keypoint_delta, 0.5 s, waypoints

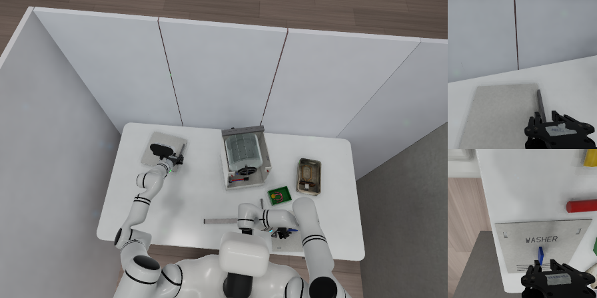R 306 1214 168, 64 77 0, 0 0 100, 23. L -197 1200 503, 16 77 62, 97 1 -26, 27. Camera 1269, 2 91 41, 100 -2 0

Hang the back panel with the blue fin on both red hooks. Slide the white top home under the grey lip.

R523533501501499494501499503 L508533522495500502504501499
